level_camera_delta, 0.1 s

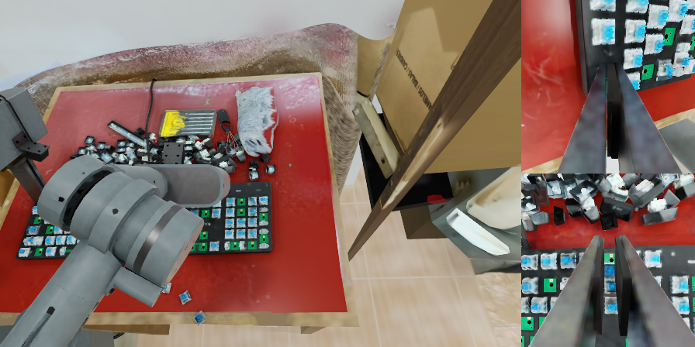R -155 443 238, -6 87 49, 100 7 0, 7. L -448 474 243, 0 90 -43, 0 -43 -90, 0. Camera 505, -7 87 49, 100 8 0

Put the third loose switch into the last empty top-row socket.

R501509507499499501496 L500500500500500500500
